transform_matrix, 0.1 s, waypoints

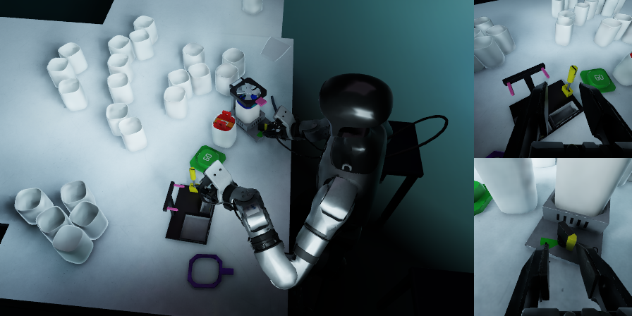R 256 -215 28, 88 -8 -48, -8 -100 2, 30. L 332 127 174, 85 -30 -43, -34 -94 0, 36. Camera 58 608 1090, 20 -53 -83, -94 -35 0
right matrix: 0.476 -0.084 0.875 0.256 -0.026 -0.996 -0.081 -0.215 0.879 0.016 -0.477 0.028; gripper: 0.030
left matrix: 0.400 -0.337 0.852 0.332 -0.148 -0.941 -0.303 0.127 0.905 -0.004 -0.426 0.174; gripper: 0.036

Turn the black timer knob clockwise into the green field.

right matrix: 0.467 -0.067 0.882 0.256 -0.033 -0.998 -0.059 -0.208 0.884 -0.002 -0.468 0.028
left matrix: 0.406 -0.328 0.853 0.332 -0.144 -0.945 -0.295 0.127 0.903 -0.003 -0.431 0.175
